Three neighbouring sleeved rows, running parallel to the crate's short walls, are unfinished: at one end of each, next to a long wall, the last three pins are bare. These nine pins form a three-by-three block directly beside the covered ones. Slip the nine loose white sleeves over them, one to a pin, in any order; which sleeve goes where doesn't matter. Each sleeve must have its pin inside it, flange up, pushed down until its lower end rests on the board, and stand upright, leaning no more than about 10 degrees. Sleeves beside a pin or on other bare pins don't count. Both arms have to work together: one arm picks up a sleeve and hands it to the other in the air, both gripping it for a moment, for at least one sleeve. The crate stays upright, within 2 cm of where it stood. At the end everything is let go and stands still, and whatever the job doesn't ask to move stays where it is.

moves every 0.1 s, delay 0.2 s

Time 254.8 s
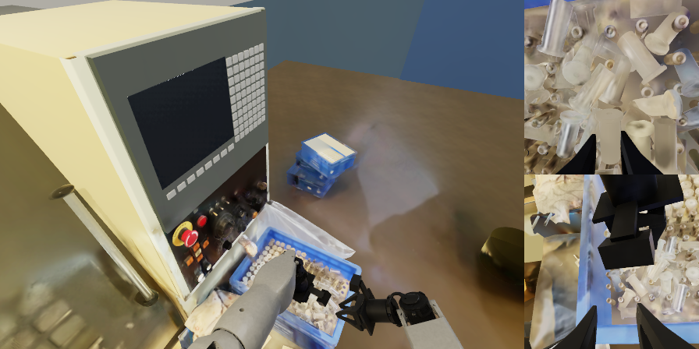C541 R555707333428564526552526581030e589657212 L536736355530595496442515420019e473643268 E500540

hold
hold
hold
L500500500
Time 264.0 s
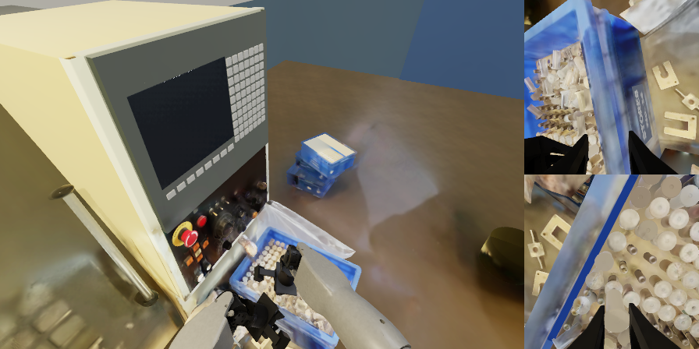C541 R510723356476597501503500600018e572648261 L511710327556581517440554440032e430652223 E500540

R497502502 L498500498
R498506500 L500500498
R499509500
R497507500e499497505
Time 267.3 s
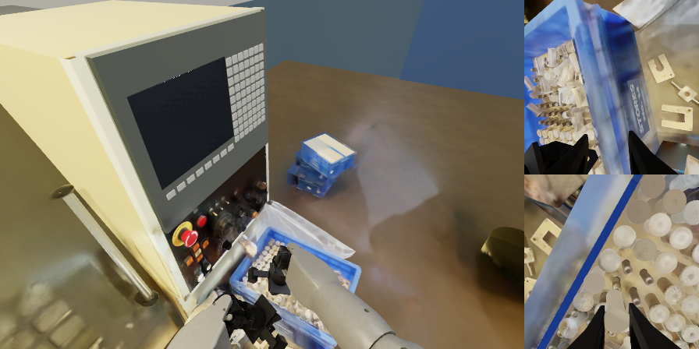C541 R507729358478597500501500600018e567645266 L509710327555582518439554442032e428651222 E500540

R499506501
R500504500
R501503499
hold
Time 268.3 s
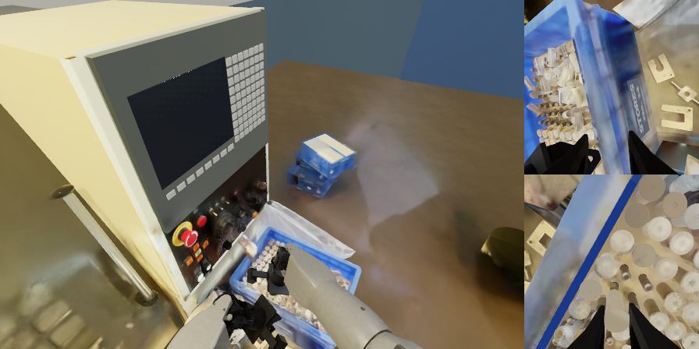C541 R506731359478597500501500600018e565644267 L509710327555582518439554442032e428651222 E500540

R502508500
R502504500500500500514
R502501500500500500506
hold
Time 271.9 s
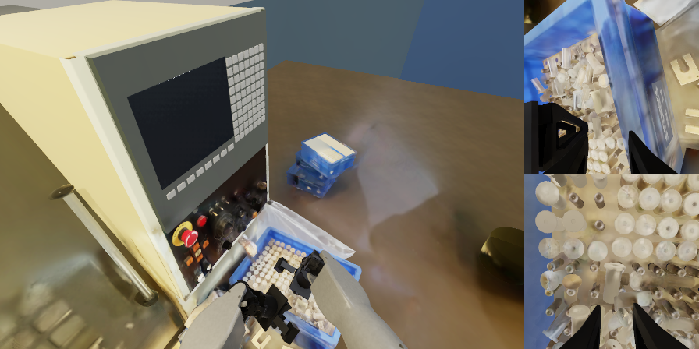C541 R527727359477596515547498588025e570653249 L518711334555581518439554443032e436653230 E500540

R492508497499503501500
R495508499
R498506502
R498502501
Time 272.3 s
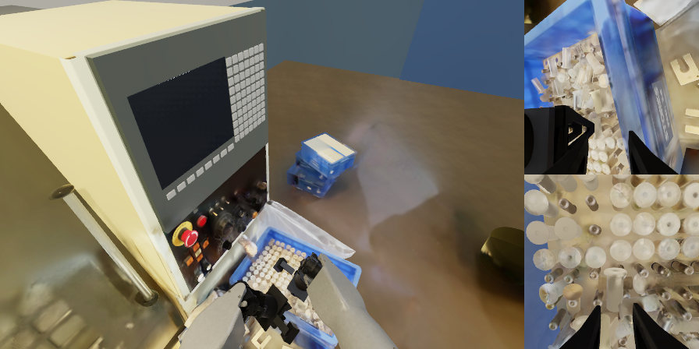C541 R526730358478596516556499583025e566653248 L518711334555581518439554443032e436653230 E500540

hold
R500498502
R500498502
R500498502
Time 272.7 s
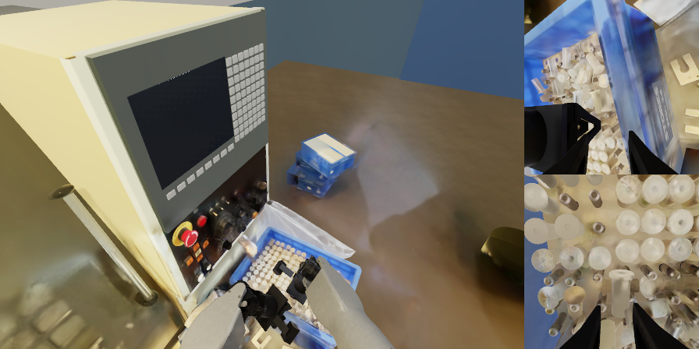C541 R526732358478596515556500583025e565653249 L518711334555581518439554443032e436653230 E500540

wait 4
R500501502
R500504504
R500503503
R500504501
R500505500
R500508499
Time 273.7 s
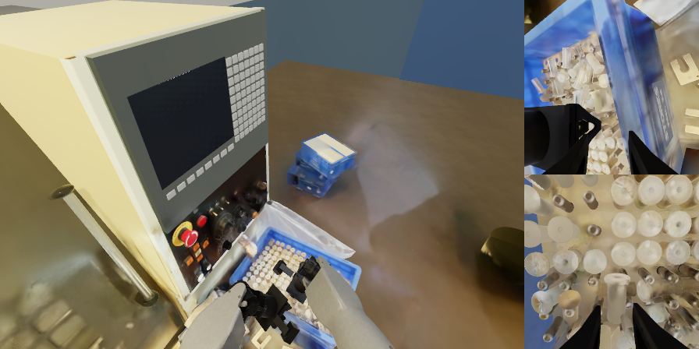C541 R526733359478596516556499583025e565652249 L518711334555581518439554443032e436653230 E500540

R500508499
R500504500
hold
R500498501
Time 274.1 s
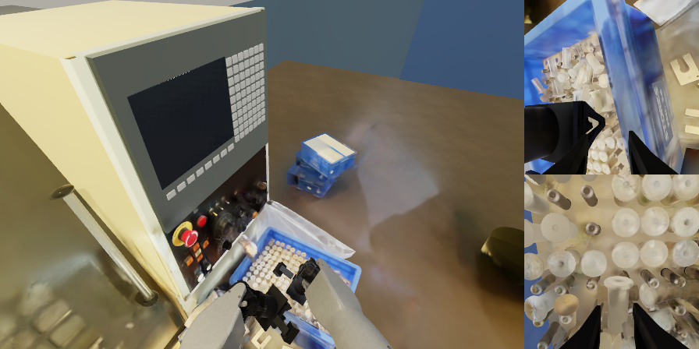C541 R526736358478596515556499583025e564652250 L518711334555581518439554443032e436653230 E500540

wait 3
R500499500500500501495
R500499500500500501495
R501500500500500500490
R500500500500500500490
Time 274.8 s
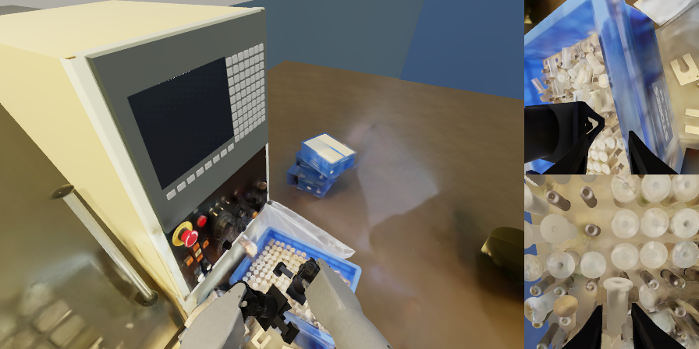C541 R526736359478596515556500583021e564652250 L518711334555581518439554443032e436653230 E500540

R500500500500500500491
R500500500500500500492
R500500500500500500495
R500500500500500500495
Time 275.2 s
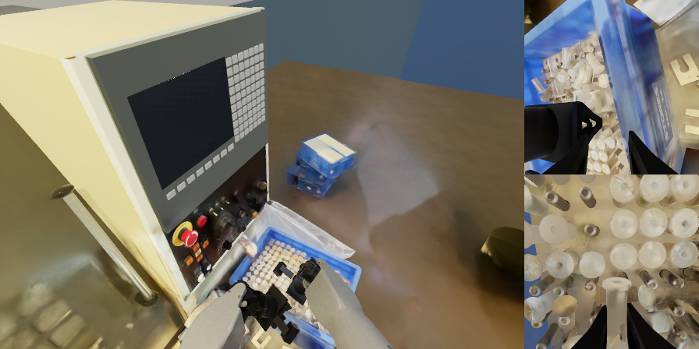C541 R526736359478596515556500583015e564652250 L518711334555581518439554443032e436653230 E500540

R500487499500500500505
R500475500
R500471500502495506500
R503477500503490512500
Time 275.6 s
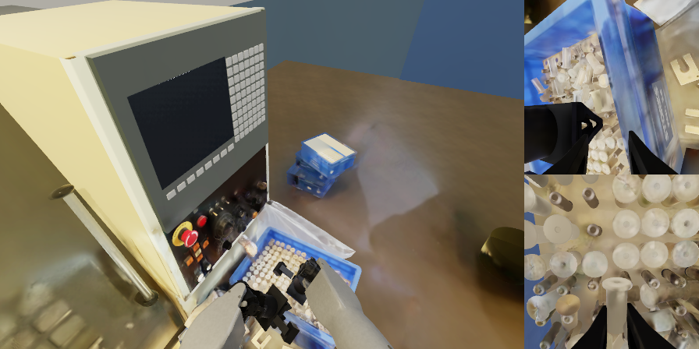C541 R525734358477596515556501583015e565652250 L518711334555581518439554443032e436653230 E500540

R509484496503488515500
R514489491503489514500
R513490487503489514500
R510489486503489515500
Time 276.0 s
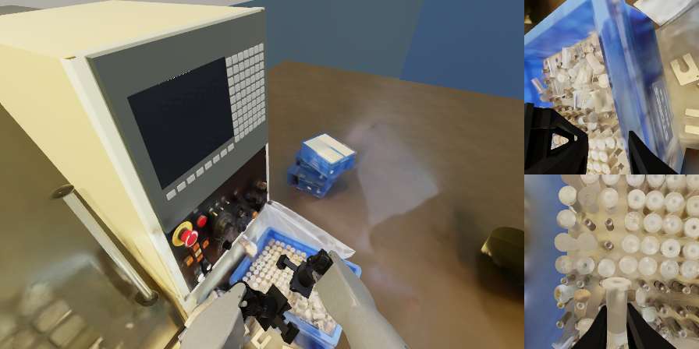C541 R525724359459590514544506590015e571653248 L518711334555581518439554443032e436653230 E500540

R510491486503489515500
R511492486504489514500
R512494486504488514500
R512496484503488515500
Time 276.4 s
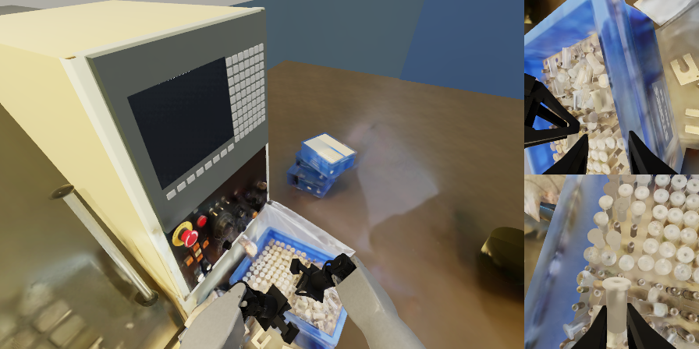C541 R527720354439578509526510596015e578654245 L518711334555581518439554443032e436653230 E500540

R511497486502490513500 L508495510
R511499488501492510500 L514492518
R508499491501493508500 L517489522
R505500495501496505500 L515489516
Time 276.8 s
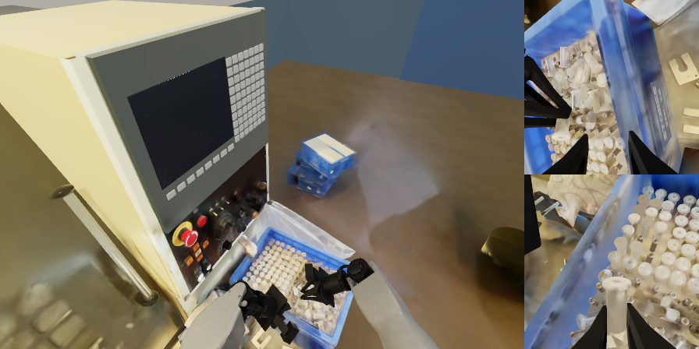C541 R531717349423564501508509599015e583654244 L517712335554582517438553442032e436653231 E500540

R504500495501497505500 L513496510
R504497496501496505500 L510503507
R505499496500497504500 L510506504
R505498498501498503500 L508503505
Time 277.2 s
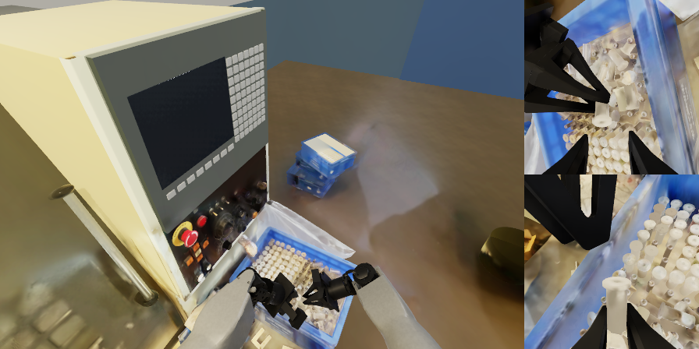C541 R532718345418557496501509600015e584654245 L523708341555581518439555443032e441653236 E500540

R504498498501498503500 L509499506
R504499497500497503500 L508499507
R504499498500498503500 L507501506
R504498499501498503500e509497504 L507502504
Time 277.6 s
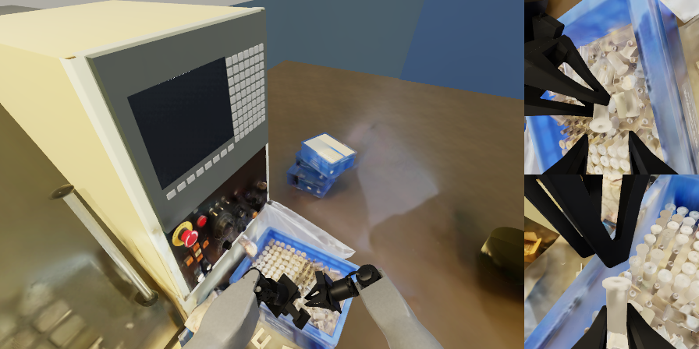C541 R533718343415553493496508600015e585653245 L526710342555582518438554442032e444653238 E500540

R503498499e510497503 L507500503
R505500500 L504499502
R504499502 L502498502
R502499501
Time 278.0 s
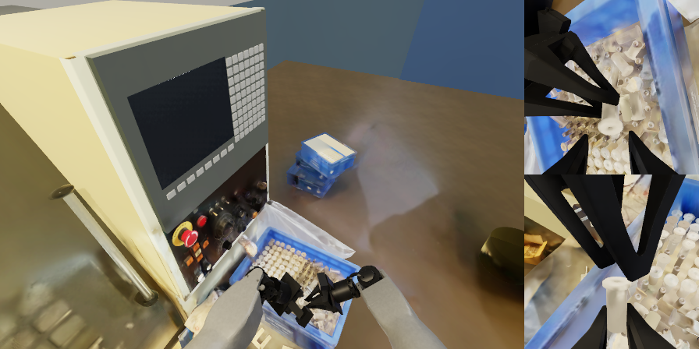C541 R533717342414550490493507599015e586653246 L528711343555582518438554442032e446653239 E500540

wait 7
L502503499
L504505499
L506506498499501500500
L506505498
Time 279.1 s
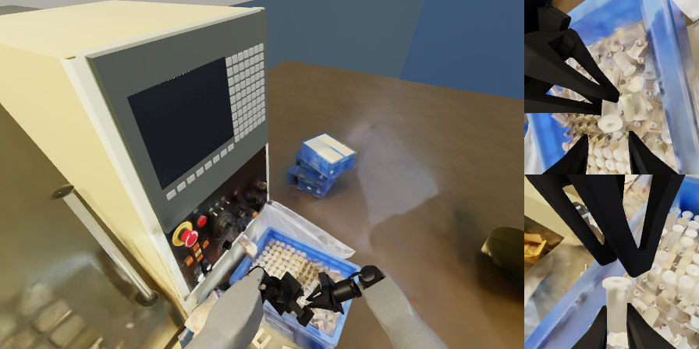C541 R534717343414550491493507600015e587653246 L528712344555582518439554442032e446653240 E500540

L505503500
L504503500
L504504500
L503503500500501500495
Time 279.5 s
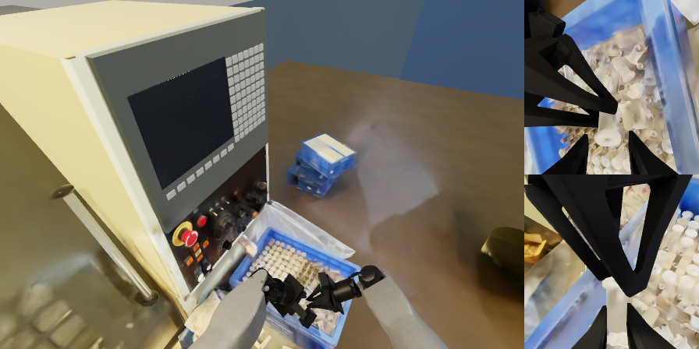C541 R534717343414550491493507600015e587653246 L530714344555582517438553442032e448653240 E500540

L502500500500501500495
L500498500500500500490
L500498500500500500490
L500499499500500500490
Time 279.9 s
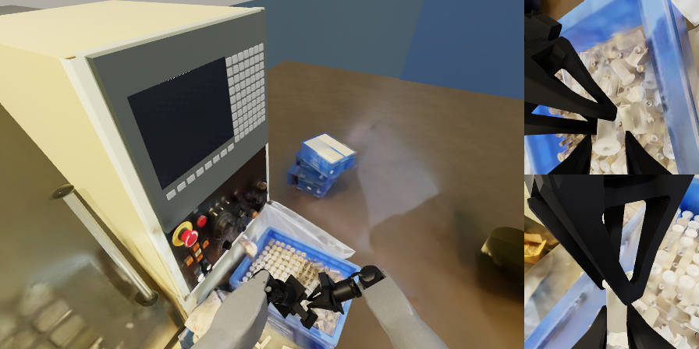C541 R534717343414550491493507600015e587653246 L531715343555582517438553442025e449653241 E500540

L500500499500500500491
L500500499500500500495
L500499500500500500495
L500499500500500500495
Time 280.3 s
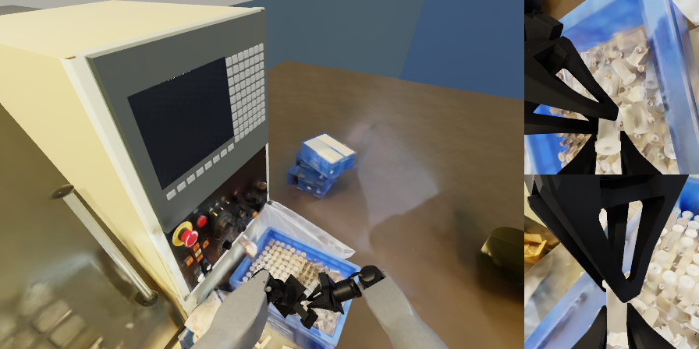C541 R534717343414550491493507600015e587653246 L531715344555582517438553442018e449653241 E500540

L500499500500500500505
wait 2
R500499500500500501517
R500499500500500501517
R500499500500500500512
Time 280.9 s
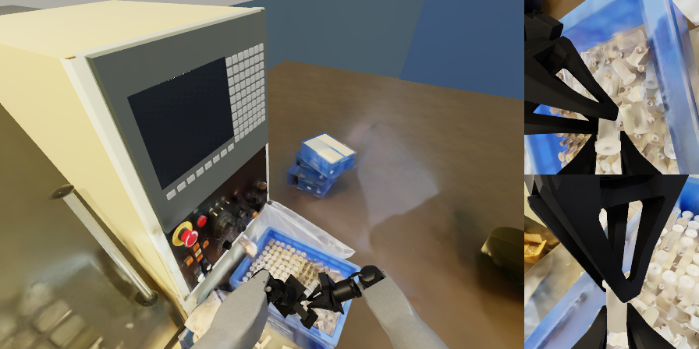C541 R534717343414550491493507600017e587653246 L531715344555582517438553442018e449653241 E500540

hold
hold
hold
hold
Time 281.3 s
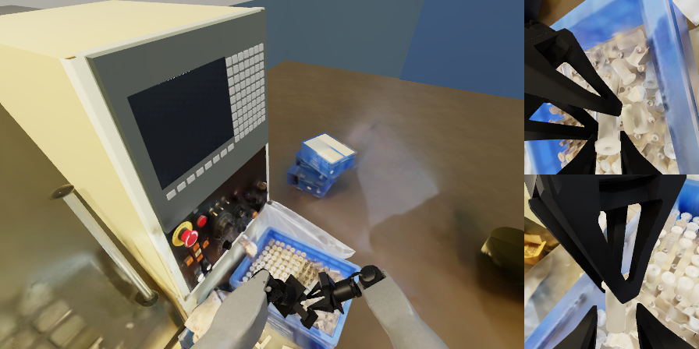C541 R534717343414550491493507600030e588653246 L531715344555582517438553442018e448653241 E500540

R512492502 L495494500
R524485502 L490490500
R525487503499505494500 L484492507499496506500
R517491503498510487500 L475499512498492514500
R505495495497511485500 L476503516498491517500
R498497487497510486500e512504471 L479502519498491516500
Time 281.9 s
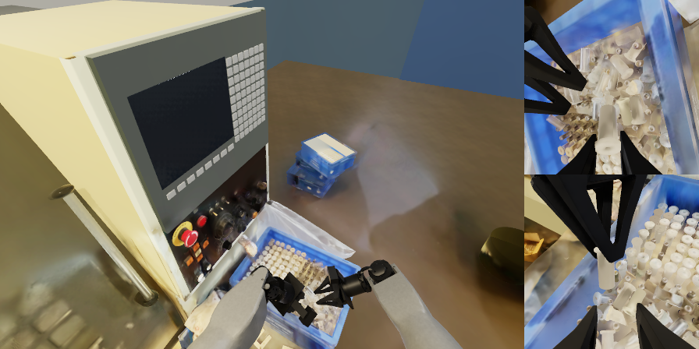C541 R542713346416555495499508600030e591653244 L527713344549585517437548440018e448653241 E500540

R496498487497511486500e510503473 L482503519498491516500
R499498489497511485500 L483505518498491516500
R499498492498511485500 L483506517498491516500
R494498492498511485500 L481506518497491516500
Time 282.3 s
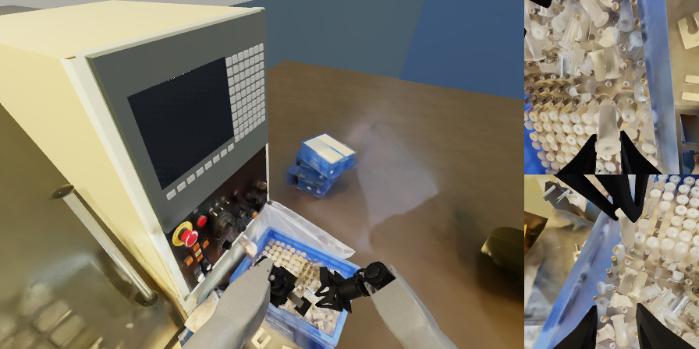C541 R541712343430571505517511598030e595654235 L517716350524595518436530429018e450652247 E500540

R494498493498506492500 L481507518497491516500
R495497496 L482506519498491515500
R499498500 L491503512499495509500
L493503509499496508500
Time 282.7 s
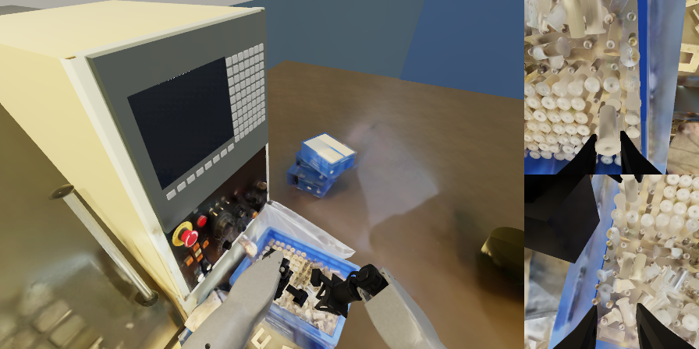C541 R541712341443582510531509595030e595655230 L508719356499599515441512420018e455650254 E500540

L490505509499495509500
L489508508498495510500
L494503507499496506500
L498502506500498503500
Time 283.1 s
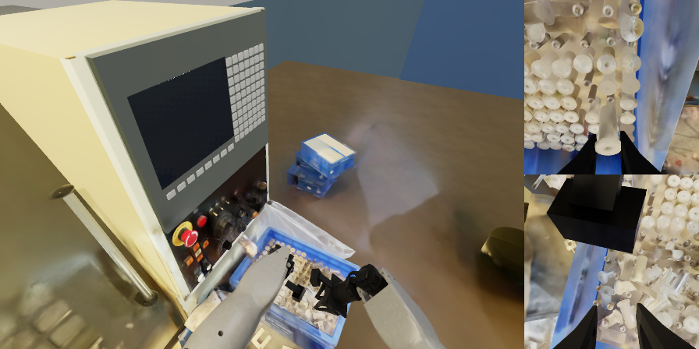C541 R540712341443581510531510595030e594655230 L504722359485598512445502416018e459648260 E500540

L498505503
L497507502
L497507502
L497507502
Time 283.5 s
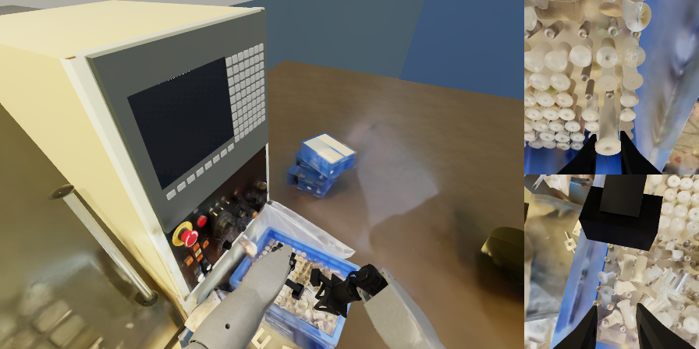C541 R540712341443581510530510595030e594655230 L503724361481597511448499415018e462646263 E500540

L499504503
L500501502
L501499502
L501499502
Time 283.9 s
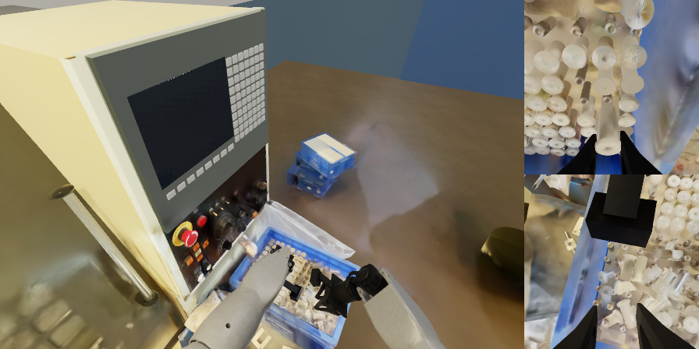C541 R540712341443581510530510595030e594655230 L501727361480597511448499414018e462646263 E500540

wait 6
L500501499
L500503499
L499505499
L498507500
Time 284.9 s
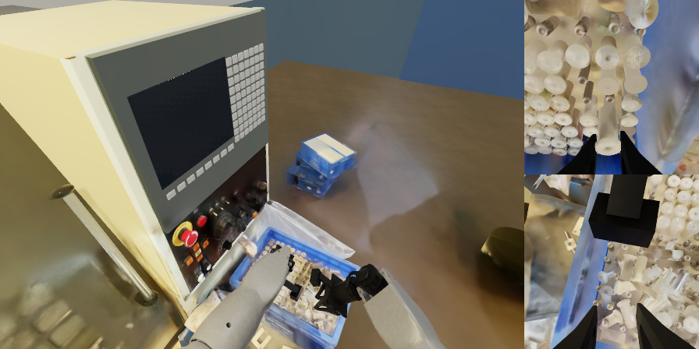C541 R540712341443581510530510595030e594655230 L502727361480597511448500415018e463646263 E500540

L498507501
L498505501
hold
hold
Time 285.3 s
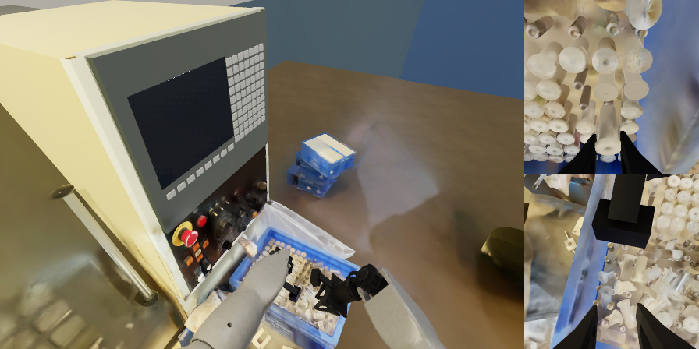C541 R540712341443581510530510595030e594655230 L501730361480597511448499414018e463646263 E500540

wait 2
L500499499
L500499498
L499503499
L498506499
L499506500
L499504499
hold
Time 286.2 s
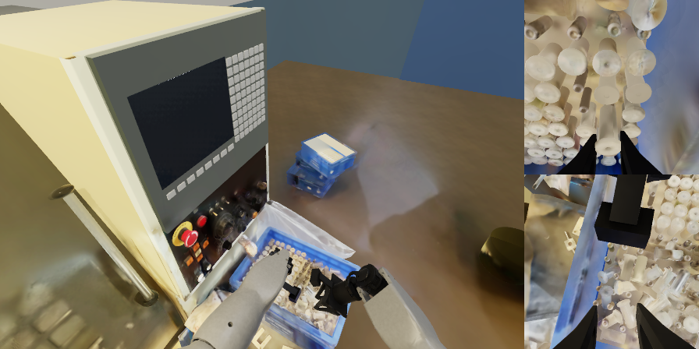C541 R540712341443581510530510595030e594655230 L501731362480597512448500415018e464646264 E500540

hold
hold
L500503501
L501506501
L501507501
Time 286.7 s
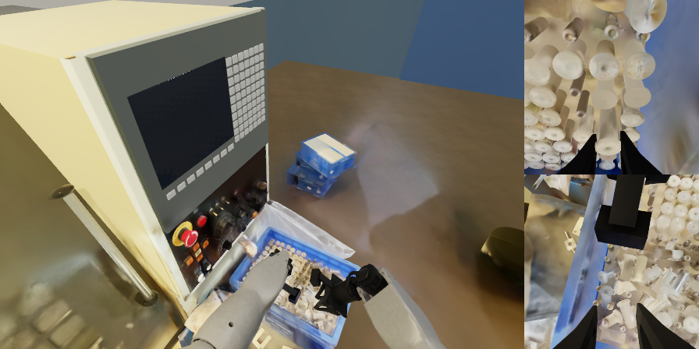C541 R540712341443581510530510595030e594655230 L501732361480597511448500415018e464646264 E500540

L501507501
L501504501500500500514
L500501501500500500507
hold
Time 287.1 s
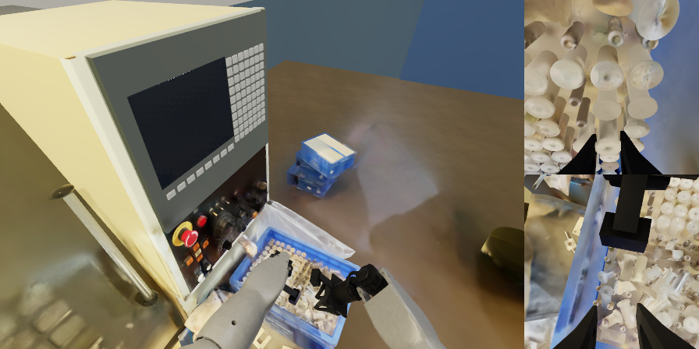C541 R540712341443581510530510595030e594655230 L501735362480597511448499415020e466645265 E500540

hold
hold
hold
hold
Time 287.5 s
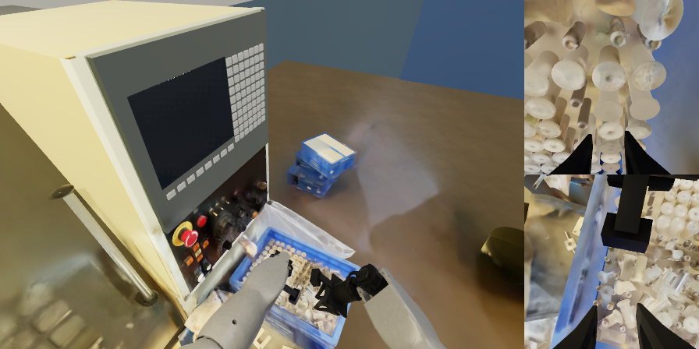C541 R540712341443581510530510595030e594655230 L501735362480597511448499415025e466645265 E500540

L507488495
L514475491
L518470487502504492507
L516475485503508486507
L506483476503509484500
L494488472502508485500
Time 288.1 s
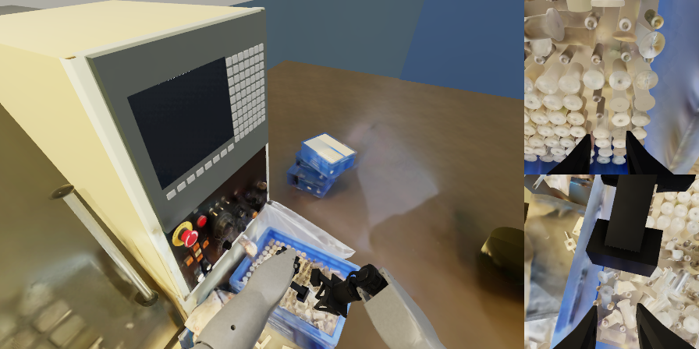C541 R540712341443581510530510595030e594655230 L510725360489598514444506417029e463647261 E500540

R496505502499504495495 L495489469502508485500
R493511504498508490495 L499488468503509485500
R489514505498509487490 L500488468503509484500
R483512503498509489493 L499489467503509484500
